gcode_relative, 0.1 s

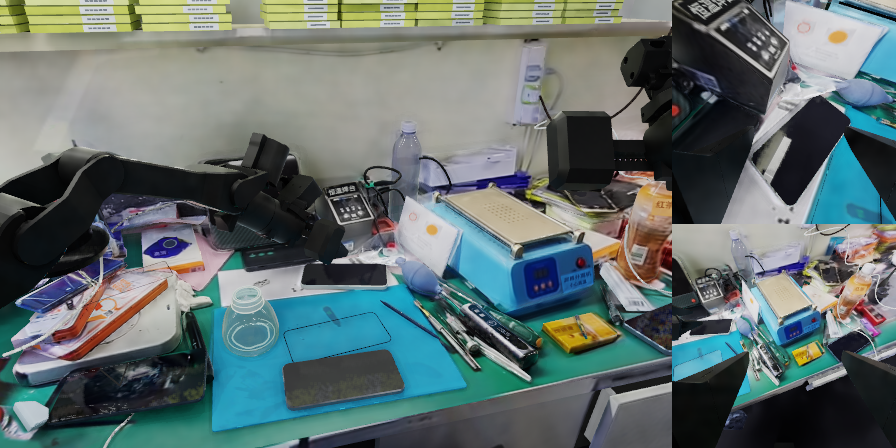R 351 -309 293, 76 0 -65, 1 -100 2, 86. L 579 15 66, 51 -58 -63, -66 -74 15, 85. Camera -71 -80 453, 88 10 -46, 12 -99 0

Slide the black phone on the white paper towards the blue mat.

T1 G91 G1 X0.0 Y0.0 Z0.0 A0.0 B0.0 C0.0 S86.0
T2 G91 G1 X2.2 Y-2.9 Z-5.5
